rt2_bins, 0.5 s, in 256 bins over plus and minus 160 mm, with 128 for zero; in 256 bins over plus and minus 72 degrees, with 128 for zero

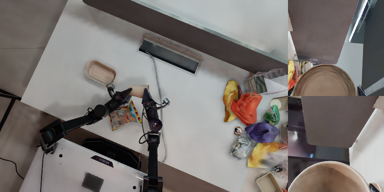R 487 -92 229, 82 57 -8, 3 -17 -98, 87. L 463 -16 211, 87 -49 10, -2 16 99, 58. Camera 359 -126 1520, 8 3 -100, 39 -92 0

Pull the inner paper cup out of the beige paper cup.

0 128 128 128 129 128 128 54 127 128 129 128 128 128 122
